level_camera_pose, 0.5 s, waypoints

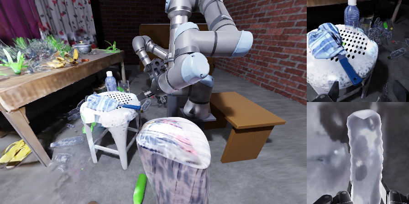R 117 696 1351, 38 92 -1, 92 -38 8, 47. L -33 259 561, -49 57 66, 75 -11 65, 87. Camera 778, 0 47 88, 100 0 0
R529674588538592499592462508047 L492565390451557566575489565087

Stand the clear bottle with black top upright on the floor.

R519652560528578444596480520007 L492565390451557566575489565088
